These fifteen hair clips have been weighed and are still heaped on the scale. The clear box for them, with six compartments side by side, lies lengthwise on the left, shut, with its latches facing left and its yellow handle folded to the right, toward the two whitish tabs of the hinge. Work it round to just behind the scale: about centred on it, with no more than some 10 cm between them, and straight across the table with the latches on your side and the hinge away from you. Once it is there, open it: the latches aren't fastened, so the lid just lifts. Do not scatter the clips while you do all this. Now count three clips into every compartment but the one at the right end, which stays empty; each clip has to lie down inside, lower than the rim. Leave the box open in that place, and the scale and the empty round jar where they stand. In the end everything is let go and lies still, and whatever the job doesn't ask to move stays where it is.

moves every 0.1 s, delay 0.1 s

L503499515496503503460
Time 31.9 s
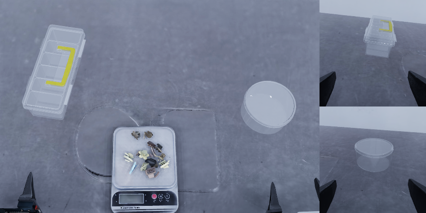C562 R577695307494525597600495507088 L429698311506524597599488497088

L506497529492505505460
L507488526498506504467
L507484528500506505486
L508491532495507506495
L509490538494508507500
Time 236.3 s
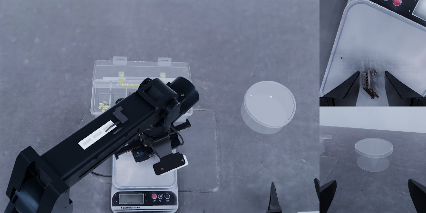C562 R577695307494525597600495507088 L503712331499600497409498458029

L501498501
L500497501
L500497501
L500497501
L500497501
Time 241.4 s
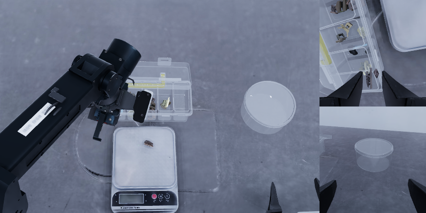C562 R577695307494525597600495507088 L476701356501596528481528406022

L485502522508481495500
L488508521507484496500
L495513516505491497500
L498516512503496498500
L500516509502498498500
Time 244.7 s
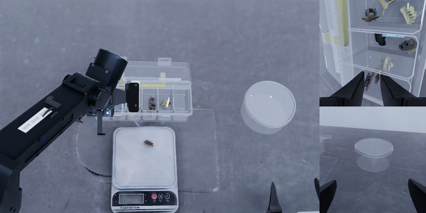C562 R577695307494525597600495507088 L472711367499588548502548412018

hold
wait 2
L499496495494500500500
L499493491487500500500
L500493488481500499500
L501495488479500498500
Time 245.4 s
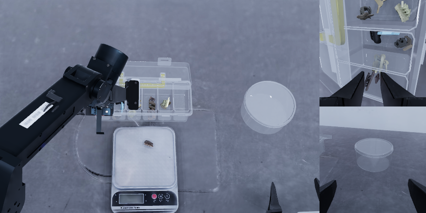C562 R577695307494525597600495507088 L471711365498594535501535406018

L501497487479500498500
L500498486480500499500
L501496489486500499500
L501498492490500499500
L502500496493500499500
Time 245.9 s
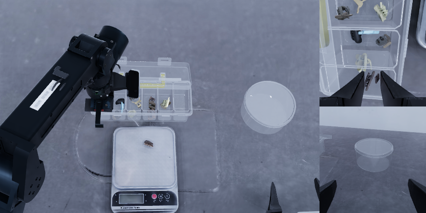C562 R577695307494525597600495507088 L471712361499600510502510401018

L501503497494500499500
L501501498496500499500
L501497500499500498506
L502494501
L503494501
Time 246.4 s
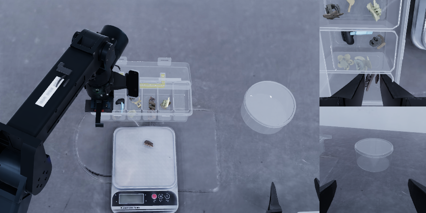C562 R577695307494525597600495507088 L471714360499600501503501400017

L503494501
L503493501
L503493501
L503493501
L503493501
L503492501
L503492501
L503492501
L503492502
L503492502
L503492501501501499514
L503492501501501499506
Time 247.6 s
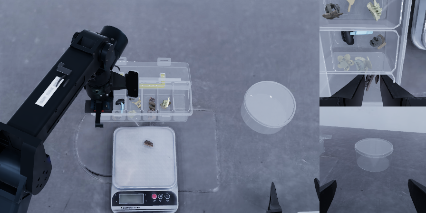C562 R577695307494525597600495507088 L471714360499600501503501400019

L503493501
L502495501
L503480502504501497500
L505466503507501496500
L510459497508503496500
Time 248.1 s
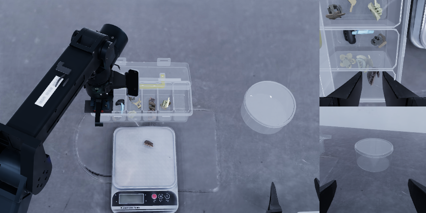C562 R577695307494525597600495507088 L471710360500600503503503400023

L515460490506505497500
L522475482502508498500
L525487479500510500500
L527492479500511500500
L527492479500512500500
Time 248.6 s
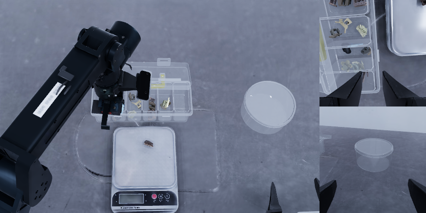C562 R577695307494525597600495507088 L481702353502600505491505401023

L526491479500511499500
L526490479500511499500
L525491480500511499500
L522491483500509499500
L518491487500507499500
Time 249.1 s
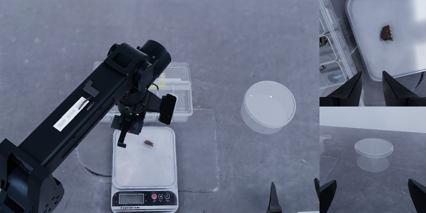C562 R577695307494525597600495507088 L492702343501600502474502403023

L511492493501504499500
L509495494500504499500
L509496494500504499500
L510496493500504499500
L510495494501504499500
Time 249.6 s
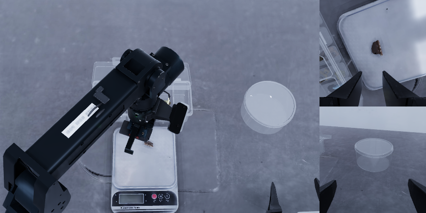C562 R577695307494525597600495507088 L496701340500600501469501405023

L508495495501504499500
L508494495500503499500
L508494495500503499500
L506495496500503499500
L505495498
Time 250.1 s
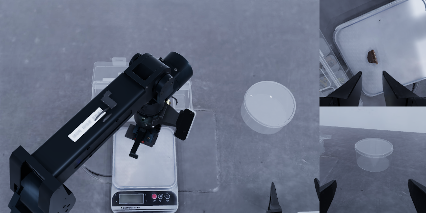C562 R577695307494525597600495507088 L499701337500600500465500406023

L503495499
L503495499
L503495499
L503495500
L503495500
L503495500
L503495500
L503495499
L503495500
L502495500
L502495500
L502496500
L502496500
L502496499
L502496499
L502496500
L502496500
L502496499
L501497499
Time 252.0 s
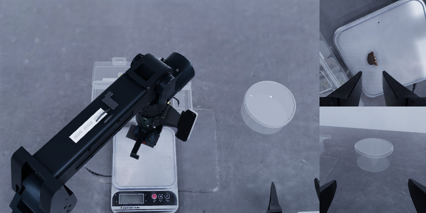C562 R577695307494525597600495507088 L500701337500600500464500407023

L501497499
L502496500
L503495501
L503494501
L502495500
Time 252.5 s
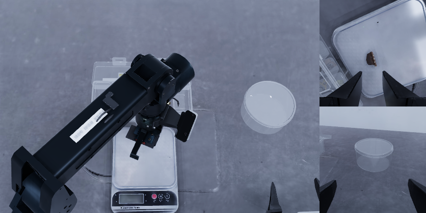C562 R577695307494525597600495507088 L500701337500600500464500407023

L501497499
L501497499
L502495500
L502495501
L502495500
L502504501501497498506
L502511501501494498506
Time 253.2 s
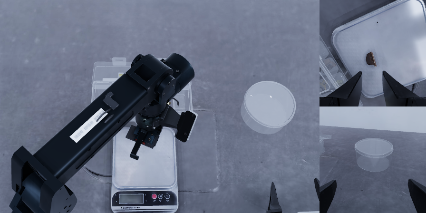C562 R577695307494525597600495507088 L499702337499600499464499407024

L503512502501492498500
L503504503502494498500
L503501503502496498500
L502502502502498498500
L502502502502499498500
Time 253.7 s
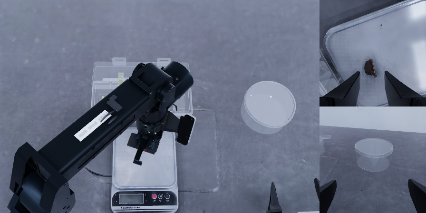C562 R577695307494525597600495507088 L499709336499600498471498404028

L502501503502499498500
L502500503502499498500
L502501502502499498500
L502500502502499498500
L502496503502499498500
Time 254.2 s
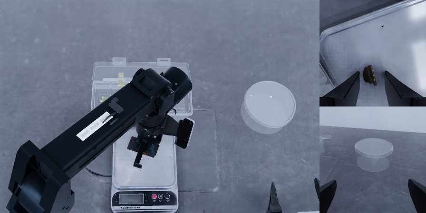C562 R577695307494525597600495507088 L499713336499600499471498404028

L502494503502499498500
L502494502
L502494502
L502494502
L502494502
L501494502
L501494502
L502494502
L502494502
L501494502
L501494502
L502494502
L501494502501500498495
L501494502501500498495
L502494502502499498492
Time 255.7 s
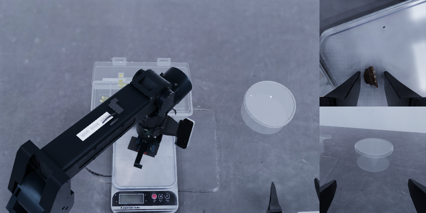C562 R577695307494525597600495507088 L499713336499600499472499404026

L502494501502499498492
L502494501501500499492
L502494501501500499492
L502494501501500499493
L501496500501500499495
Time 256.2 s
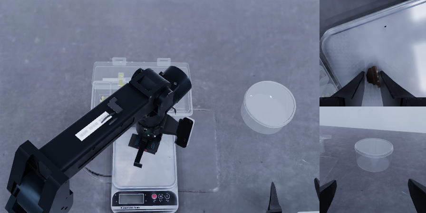C562 R577695307494525597600495507088 L499712337500600499472499404017

L501496500501500499506
L502487501
L502477501
L501468500
L500464499501500499500
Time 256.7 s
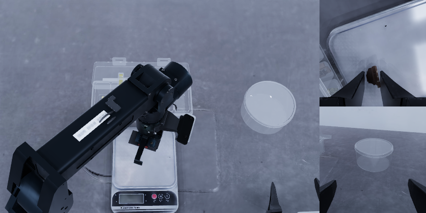C562 R577695307494525597600495507088 L500706338501600501472501404017

L500476498
L499490497
L500498498
L501497500
L501497500
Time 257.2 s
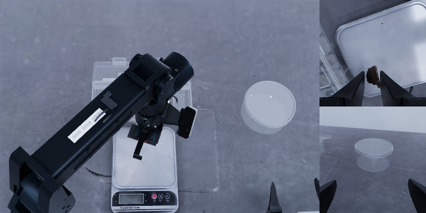C562 R577695307494525597600495507088 L500700337501600501472501404017

L501497500
L501497500
L501497500
L501497500
L501497500
L501497500
L501497500
L501497500
L505498511506496499500
L509498522513492498500
L512499530517490498500
L513498533519489498500
L512497533519489497500
L512499533519488497500
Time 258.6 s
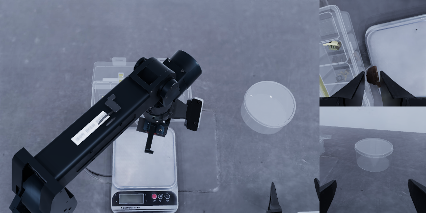C562 R577695307494525597600495507088 L504700348502597523484523404017

L512499534519488497500
L512498534519488497500
L511504532517489498500
L509508530515490498500
L506505520510494499500
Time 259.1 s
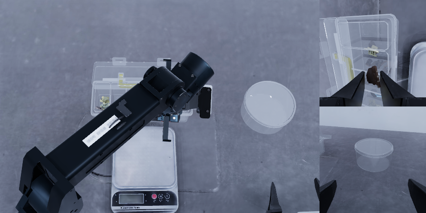C562 R577695307494525597600495507088 L509702361499588548500548412017

L503508513505497499500
L501512510503498499500
L500515510
L499510509
L500507509
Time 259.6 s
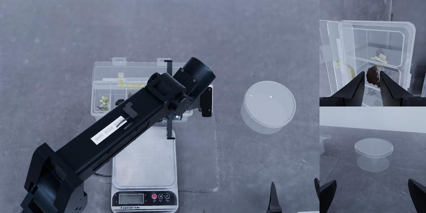C562 R577695307494525597600495507088 L509707364498586550502550414017

L500506508
L500507508
L499507508
L500507507
L500507507
